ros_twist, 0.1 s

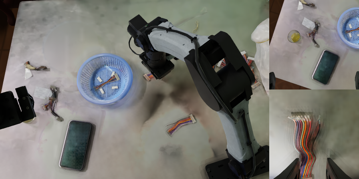R 370 -103 19, -1 0 -100, -94 -33 1, 33. L 274 272 322, 47 1 -88, -2 -100 -2, 98. Camera 2 -2 864, 37 -1 -93, -30 -95 -11

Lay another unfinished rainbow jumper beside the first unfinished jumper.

right_twist: {linear: {x: -0.008, y: 0.000, z: 0.038}, angular: {x: 0.00, y: 0.00, z: 0.00}}
right_gripper: {position: 0.034}
left_twist: {linear: {x: 0.000, y: 0.000, z: 0.000}, angular: {x: 0.00, y: 0.00, z: 0.00}}
left_gripper: {position: 0.098}
